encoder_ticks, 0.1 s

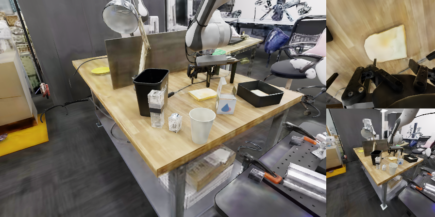R joints 9 40 -18 -110 19 157 7, 646 -119 70, 13 -9 -99, 49 87 -1, 86. Camera 9 565 444, 71 -49 -50, -58 -82 -3
2153,2500,1838,793,2264,3836,2125,86

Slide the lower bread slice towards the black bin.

2134,2526,1840,828,2276,3826,2129,86
